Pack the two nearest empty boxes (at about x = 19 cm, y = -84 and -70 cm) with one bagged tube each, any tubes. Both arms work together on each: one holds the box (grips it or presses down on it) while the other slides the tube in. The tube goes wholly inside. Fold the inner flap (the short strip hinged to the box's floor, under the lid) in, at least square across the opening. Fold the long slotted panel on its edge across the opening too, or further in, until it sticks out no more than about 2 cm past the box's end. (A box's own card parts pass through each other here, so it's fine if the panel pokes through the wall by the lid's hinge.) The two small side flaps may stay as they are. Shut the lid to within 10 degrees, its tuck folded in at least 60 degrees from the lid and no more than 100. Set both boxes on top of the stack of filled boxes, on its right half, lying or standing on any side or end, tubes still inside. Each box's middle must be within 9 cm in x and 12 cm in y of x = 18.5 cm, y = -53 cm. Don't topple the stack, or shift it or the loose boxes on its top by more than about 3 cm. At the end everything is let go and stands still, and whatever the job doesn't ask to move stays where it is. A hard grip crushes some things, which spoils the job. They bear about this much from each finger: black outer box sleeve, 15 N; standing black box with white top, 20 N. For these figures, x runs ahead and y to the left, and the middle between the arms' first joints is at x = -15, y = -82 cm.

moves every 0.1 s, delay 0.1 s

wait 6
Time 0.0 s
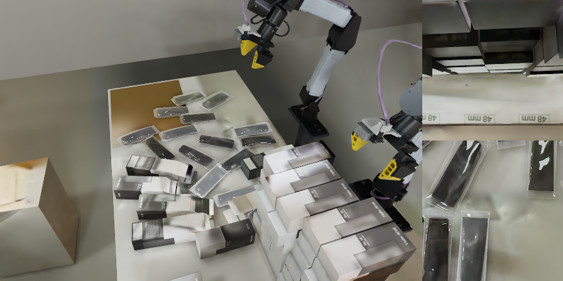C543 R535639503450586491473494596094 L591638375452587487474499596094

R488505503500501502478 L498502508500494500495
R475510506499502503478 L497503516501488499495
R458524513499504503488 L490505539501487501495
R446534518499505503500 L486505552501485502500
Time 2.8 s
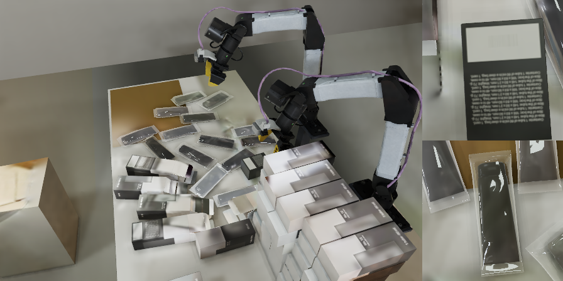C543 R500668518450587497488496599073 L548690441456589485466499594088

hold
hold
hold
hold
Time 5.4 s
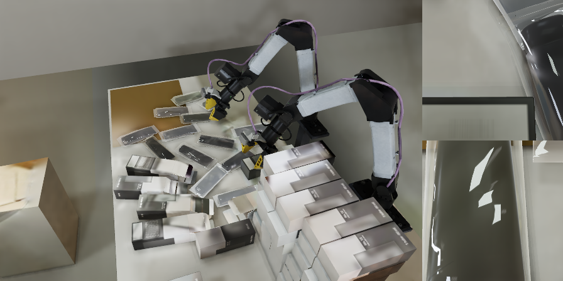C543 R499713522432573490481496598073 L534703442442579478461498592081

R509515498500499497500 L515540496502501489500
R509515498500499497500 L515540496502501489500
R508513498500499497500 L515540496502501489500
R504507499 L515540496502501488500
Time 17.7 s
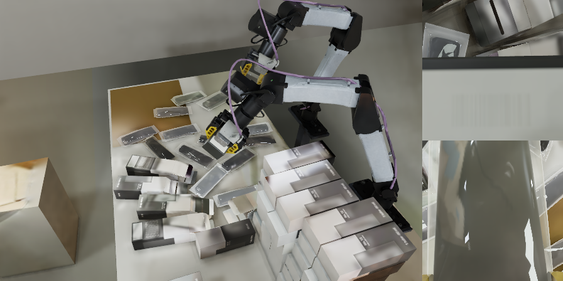C543 R534650490451584477413453511050 L504668426440579490423447535063

R500493500
R501494500
R501496500
hold
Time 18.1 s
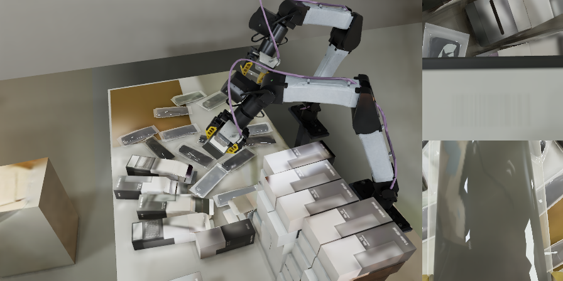C543 R534648489451583476413451509050 L504668426440579490423447535063

hold
R499501500
R496502499500501500500
R494503496
R491503492
R488504488
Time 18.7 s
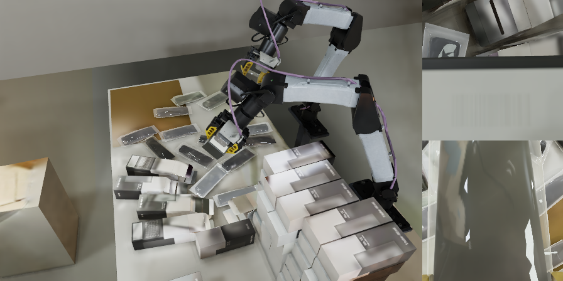C543 R535648489451584475413451508050 L504669426440579490423447535063

R484504485500503501500
R484504485500504502500
R485504486500504502500
R486503488500505503500
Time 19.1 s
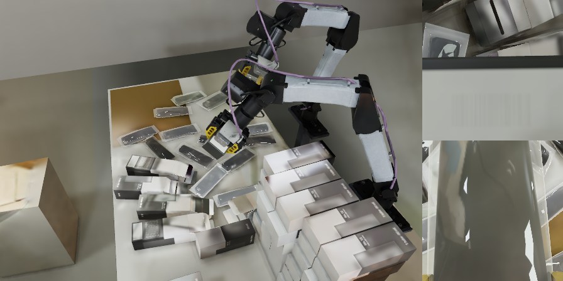C543 R533649484452584475412452508050 L504669426440579490423447535063

R486503490499507503500
R485502491499508504500
R484503491498509504500
R486507490498510504500
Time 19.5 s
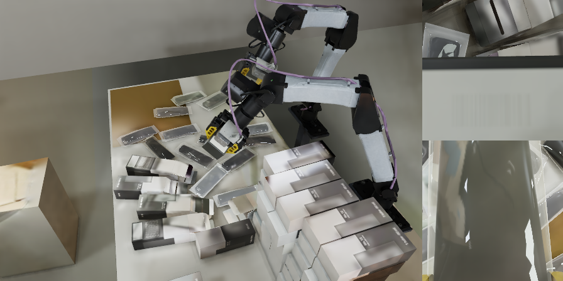C543 R531649481450583475414451511050 L504669426440579490423447535063

R489510488497512505500
R491512487496514505500
R491509488495515507500
R489507481493518510500
